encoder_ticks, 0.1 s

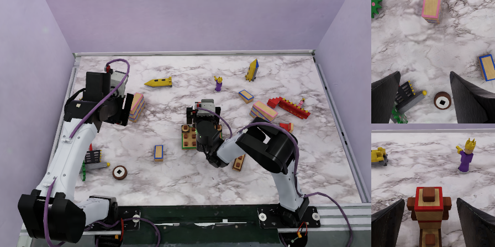R joints 51 121 49 70 51 1, 397 -21 84, 100 0 -2, 0 -100 2, 69. L joints -8 69 67 -48 -1 9, 302 275 194, 63 -7 -77, -24 -97 -11, 65. Camera -166 52 944, 50 -1 -87, -1 -100 0
2633,3423,2609,2842,2629,2056,69,1953,2833,2805,1505,2037,2152,65

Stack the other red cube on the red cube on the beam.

2647,3395,2595,2831,2643,2056,72,1947,2985,2900,1469,2040,2156,65
